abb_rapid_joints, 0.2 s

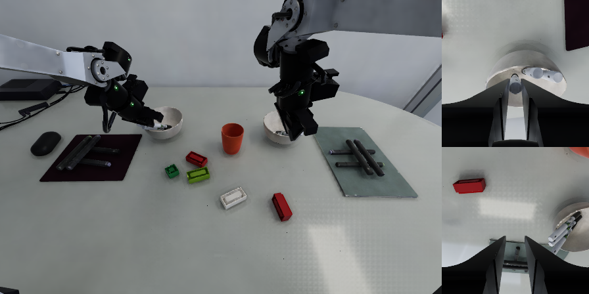R joints 25 118 109 -85 12 108, 359 -166 176, 2 -21 -98, 99 13 0, 25. L joints -6 113 82 -31 6 10, 468 221 113, 45 -15 -88, 31 95 0, 13. Camera 30 -1 463, 70 0 -71, 1 -100 0
T_ROB_R: MoveAbsJ [25.1,117.6,109.2,-85.0,11.8,107.9], vmax, fine, tool0;
T_ROB_R: g_MoveTo 25.1;
T_ROB_L: MoveAbsJ [-6.0,112.9,81.7,-31.3,5.9,10.4], vmax, fine, tool0;
T_ROB_L: g_MoveTo 13.0;

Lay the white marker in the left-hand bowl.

T_ROB_R: MoveAbsJ [25.0,117.0,108.4,-84.5,12.1,107.7], vmax, fine, tool0;
T_ROB_R: g_MoveTo 25.0;
T_ROB_L: MoveAbsJ [-7.1,114.4,83.0,-32.3,4.5,8.3], vmax, fine, tool0;
T_ROB_L: g_MoveTo 0.0;
